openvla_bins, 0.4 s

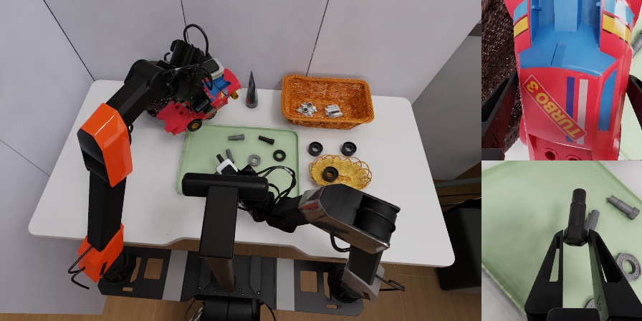R -38 25 804, -45 -48 75, 76 -65 4, 20. L -103 -185 801, 27 -10 96, 59 80 -9, 90. Camera 799, 1 -49 -87

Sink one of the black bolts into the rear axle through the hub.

115 109 120 164 162 103 14 128 128 128 128 128 128 136
